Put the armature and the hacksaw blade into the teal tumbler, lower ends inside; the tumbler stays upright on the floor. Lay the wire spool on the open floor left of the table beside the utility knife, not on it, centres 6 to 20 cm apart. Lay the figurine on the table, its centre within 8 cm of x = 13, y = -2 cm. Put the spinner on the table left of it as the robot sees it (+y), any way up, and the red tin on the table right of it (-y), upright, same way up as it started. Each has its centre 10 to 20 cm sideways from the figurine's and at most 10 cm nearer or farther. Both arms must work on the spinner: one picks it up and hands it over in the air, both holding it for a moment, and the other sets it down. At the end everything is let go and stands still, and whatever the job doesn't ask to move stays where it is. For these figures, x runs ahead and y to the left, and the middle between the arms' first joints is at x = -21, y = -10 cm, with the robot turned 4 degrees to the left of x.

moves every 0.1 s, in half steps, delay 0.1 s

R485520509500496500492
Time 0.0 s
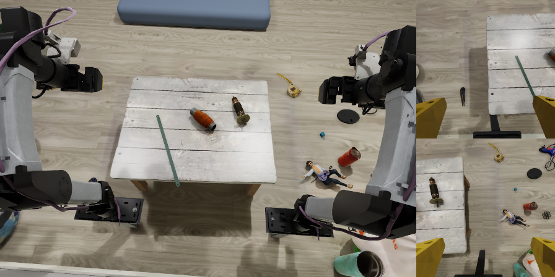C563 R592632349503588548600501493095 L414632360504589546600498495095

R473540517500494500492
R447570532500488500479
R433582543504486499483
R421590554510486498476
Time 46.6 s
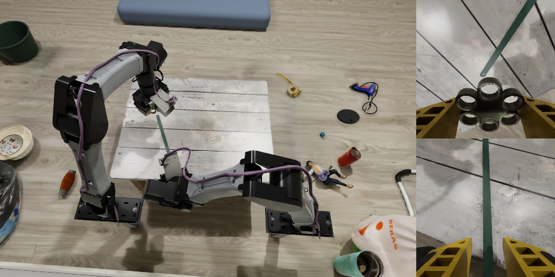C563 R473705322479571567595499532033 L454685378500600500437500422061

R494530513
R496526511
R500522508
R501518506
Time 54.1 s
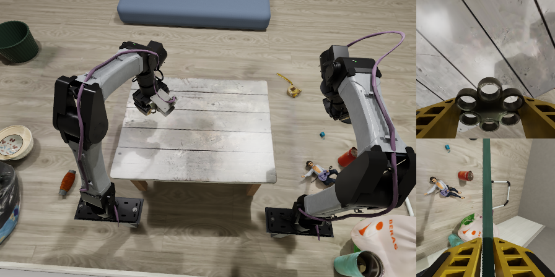C563 R615649344568574500573432505012 L454685378500600500437500422061

R602448362443514509490
R590462353442514515490
R581474348441512521490
R568484343444512529490
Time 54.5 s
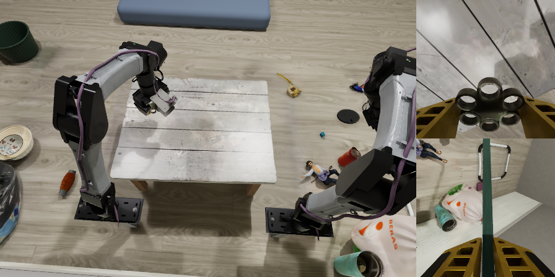C563 R633643323562573473577437509012 L454685378500600500437500422061

R560486342448512534490
R547488340453512540490
R537490340455512543490
R522492339460510548490
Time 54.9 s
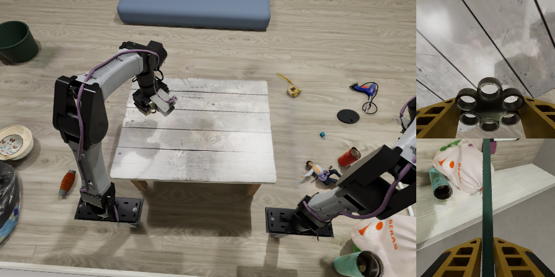C563 R644642296546573449587451508012 L454685378500600500437500422061

R510494339465510553490
R494496340472510556490
R484500340476510557490
R470520353483508558490
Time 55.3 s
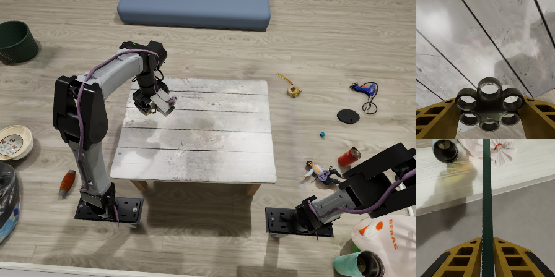C563 R646642269521572434596472500012 L454685378500600500437500422061

R464536364488506555490
R467566400495502548490
R472586428497498539490
R485584462501494526490
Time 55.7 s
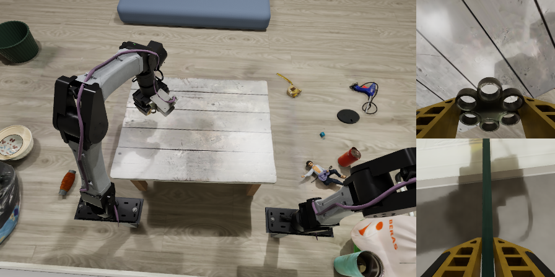C563 R641651248498571429599494491012 L454685378500600500437500422060

R494572479501494516490
R502542489501496506490
R501526494
R497510496
